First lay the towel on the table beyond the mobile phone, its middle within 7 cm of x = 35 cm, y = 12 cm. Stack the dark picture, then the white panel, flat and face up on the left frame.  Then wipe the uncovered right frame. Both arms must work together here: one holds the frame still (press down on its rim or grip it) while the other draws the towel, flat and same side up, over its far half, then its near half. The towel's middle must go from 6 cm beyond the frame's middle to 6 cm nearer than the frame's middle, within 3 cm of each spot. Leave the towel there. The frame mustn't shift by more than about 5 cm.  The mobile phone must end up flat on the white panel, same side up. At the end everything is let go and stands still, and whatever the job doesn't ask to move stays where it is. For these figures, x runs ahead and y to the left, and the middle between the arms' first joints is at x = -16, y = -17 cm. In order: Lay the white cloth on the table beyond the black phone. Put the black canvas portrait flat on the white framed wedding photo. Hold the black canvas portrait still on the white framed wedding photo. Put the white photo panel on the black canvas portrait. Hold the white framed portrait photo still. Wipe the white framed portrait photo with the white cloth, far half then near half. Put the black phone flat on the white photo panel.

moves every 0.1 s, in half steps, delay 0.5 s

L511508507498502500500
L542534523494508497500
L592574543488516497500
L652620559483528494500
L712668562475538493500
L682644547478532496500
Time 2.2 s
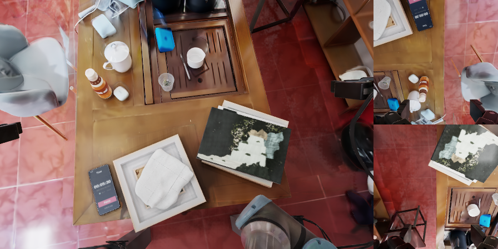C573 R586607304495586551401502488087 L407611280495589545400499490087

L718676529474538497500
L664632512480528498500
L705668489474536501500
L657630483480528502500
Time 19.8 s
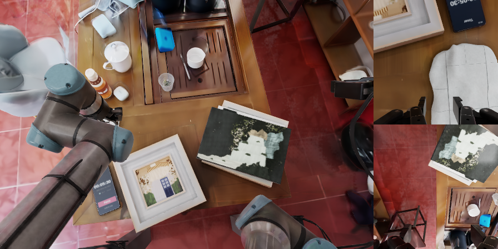C573 R586607304495586551401502488087 L433693309500600500401500487043

L435390485
L455420489
L473452493
L486474496
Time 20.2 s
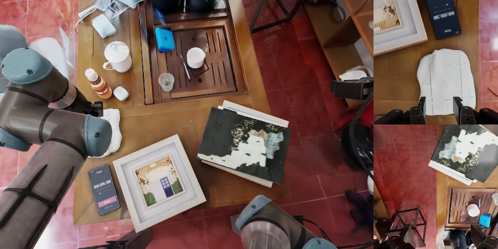C573 R586607304495586551401502488087 L424676307500600500401500487043

L494486499
L498492500
L500494502
hold
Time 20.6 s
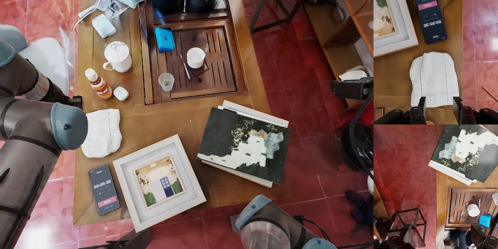C573 R586607304495586551401502488087 L415662305500600500401500487043

hold
hold
hold
hold
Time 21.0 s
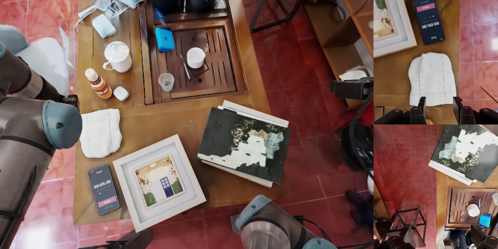C573 R586607304495586551401502488087 L413659304500600500401500487043

R506512503498500502500
R521544508489498507500
R546594517478498516500
R570654520465496528500
R591710514453494543500
R601760499445492560500
R577712493456494551500
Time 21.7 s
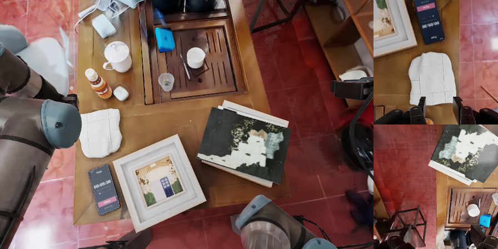C573 R587607304495586550401501488087 L413659305500600500401500487043

R570732472457494564500
R556744450459496576500
R539696454469496563500
R524710434469498579500
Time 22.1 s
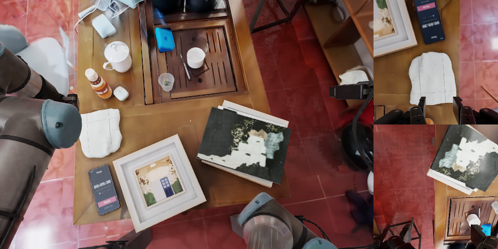C573 R594623307486591539401490487087 L413659305500600500401500487043

R501706420474502592500
R481706405480508606500
R457688397487514617500
R439656401496520620500
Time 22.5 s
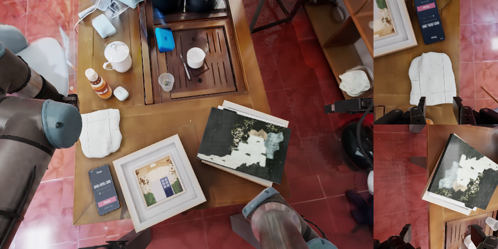C573 R604652304461590520408463489087 L413659305500600500401500487043

R427616413505526615500
R425576429510530606500
R431544448514532594500
R444522463514530576500
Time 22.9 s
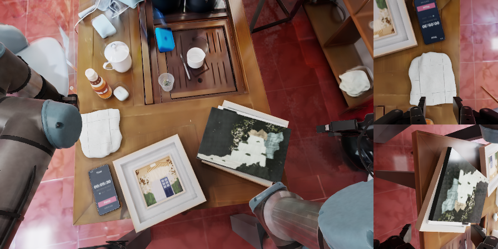C573 R606678295431572510427431496087 L413659305500600500401500487043

R460508477510524555500
R475502487508516535500
R487500492504510521500
R492498497503506510500
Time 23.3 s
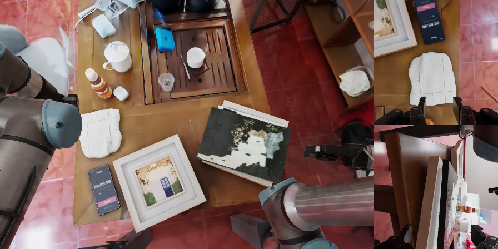C573 R599693285408537516463407501087 L413659304500600500401500487043

R496498500501502506500
hold
hold
hold
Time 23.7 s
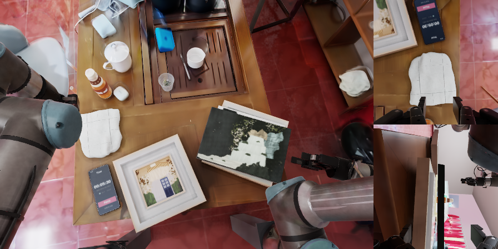C573 R593696281404507528493400498087 L413659304500600500401500487043

hold
hold
hold
R498502500500500498460
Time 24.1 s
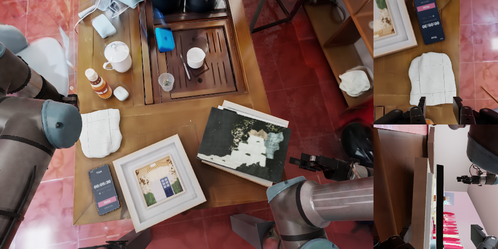C573 R592696280405503530496400498087 L413659304500600500401500487043

R496504500500500500460
R494504499500502500460
R492504501
R488504503500502502460
R486504502500500502475
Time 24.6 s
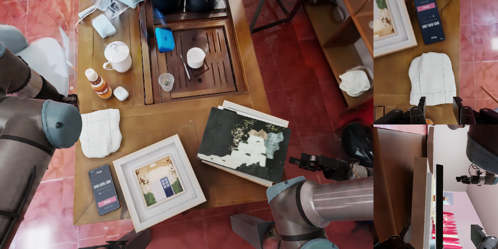C573 R592696280405502530497400498087 L413659304500600500401500487043

R486504502500500502482
R484502502500500500482
R483502504
R485500504
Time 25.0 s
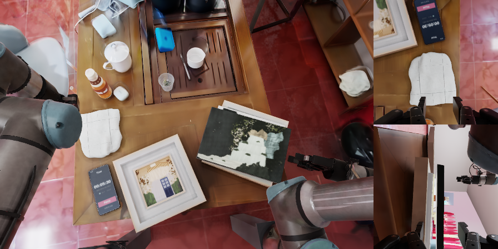C573 R591696280405503530497400497051 L413659304500600500401500487043

R485500504
R487500505
R488500503
R490500503
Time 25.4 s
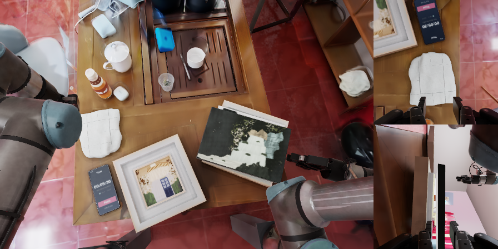C573 R590697281405502530497400498030 L413659304500600500401500487043

R490500503
R492500503
R492500501
R492498501
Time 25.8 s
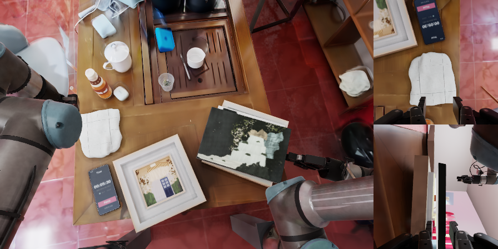C573 R588697281405502530497400497029 L413659304500600500401500487043

R492498501
R492498503
R492500503
R492500503
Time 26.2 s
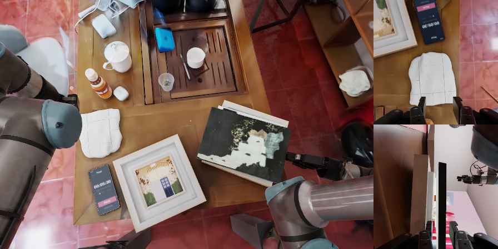C573 R587697282405502530497400497029 L413659304500600500401500487043

R490500503
R490500501
R492500501
R494500501
